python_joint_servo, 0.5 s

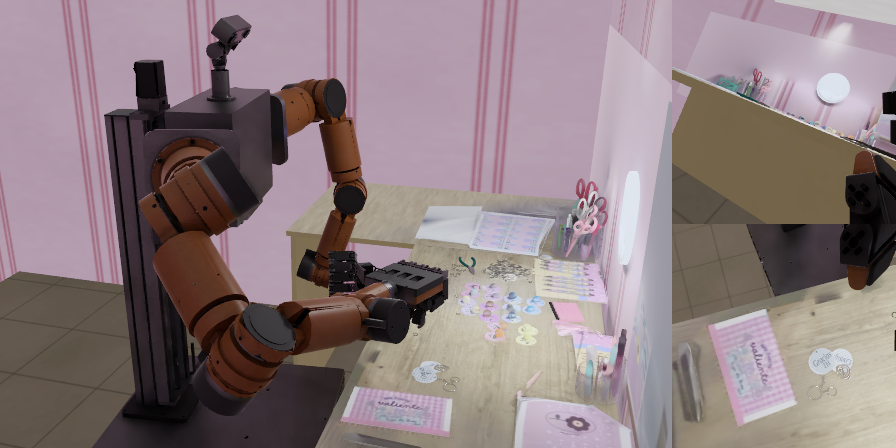R joints 123 -41 34 94 -132 -12 9, 489 -218 115, -16 15 -98, -89 -44 8, 51, tips -96 -73 150, -104 -125 153, -80 -143 151, -37 -90 44, -19 -109 35. L joints -104 -92 -122 -31 -82 -115 113, 408 124 15, 99 -9 -12, 7 -43 90, 36, tips -96 78 146, -93 111 147, -69 129 147, -37 91 42, -18 109 34. Torso joints 466. Base. Camera 584 -1639 856, -15 93 -34, 99 16 0
right.servo_j([2.146, -0.708, 0.596, 1.639, -2.302, -0.213, 0.151])
right.gripper.move(0.051)
right.move_thumb(-0.096, -0.073, 0.150)
right.move_index(-0.104, -0.125, 0.153)
right.move_middle(-0.080, -0.143, 0.151)
right.move_ring(-0.037, -0.090, 0.044)
right.move_little(-0.019, -0.109, 0.035)
left.servo_j([-1.814, -1.613, -2.127, -0.537, -1.424, -2.007, 1.974])
left.gripper.move(0.036)
left.move_thumb(-0.096, 0.078, 0.146)
left.move_index(-0.093, 0.111, 0.147)
left.move_middle(-0.069, 0.129, 0.147)
left.move_ring(-0.037, 0.091, 0.042)
left.move_little(-0.018, 0.109, 0.034)
torso.move(0.466)
base.move(0.000, 0.000, 0.000)

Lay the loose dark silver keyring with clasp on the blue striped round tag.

right.servo_j([2.151, -0.702, 0.603, 1.652, -2.294, -0.198, 0.151])
right.gripper.move(0.050)
right.move_middle(-0.079, -0.142, 0.151)
right.move_ring(-0.037, -0.090, 0.043)
right.move_little(-0.019, -0.109, 0.034)
left.servo_j([-1.678, -1.692, -2.228, -0.199, -1.343, -2.042, 1.843])
left.gripper.move(0.035)
left.move_ring(-0.037, 0.091, 0.041)
left.move_little(-0.018, 0.109, 0.035)
torso.move(0.463)
